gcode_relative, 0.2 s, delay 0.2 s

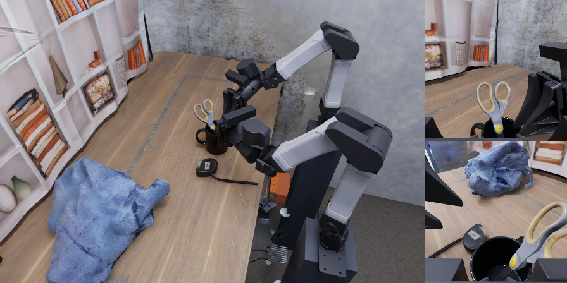R 389 -81 108, 52 78 -35, 82 -57 -7, 22. L 377 18 168, 65 -76 -1, -75 -65 8, 47. Camera 228 751 807, 18 -71 -68, -97 -25 0

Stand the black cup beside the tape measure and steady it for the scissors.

T1 G91 G1 X-10.6 Y-12.8 Z16.0 A0.0 B0.1 C-0.2 S21.4
T2 G91 G1 X0.7 Y-0.6 Z0.3 A-0.2 B0.1 C-0.2 S46.9
